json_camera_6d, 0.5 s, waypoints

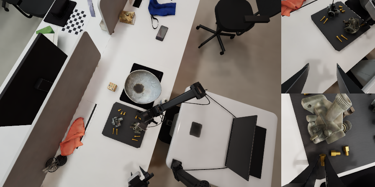R 27 207 899, -32 47 82, -82 -57 1, 14. L -26 483 715, -39 -39 84, 82 -56 12, 60. Camera 967, 1 -20 -98
{"right": {"position": [0.027, 0.207, 0.899], "rotation": [-0.477, 0.672, -0.566, -0.818, -0.575, 0.008], "gripper": 0.014}, "left": {"position": [-0.026, 0.483, 0.715], "rotation": [-0.418, -0.735, -0.534, 0.822, -0.557, 0.123], "gripper": 0.060}}

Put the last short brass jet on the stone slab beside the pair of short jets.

{"right": {"position": [0.020, 0.213, 0.907], "rotation": [-0.471, 0.672, -0.572, -0.813, -0.581, -0.013], "gripper": 0.000}, "left": {"position": [-0.026, 0.483, 0.715], "rotation": [-0.418, -0.735, -0.533, 0.822, -0.557, 0.123], "gripper": 0.060}}
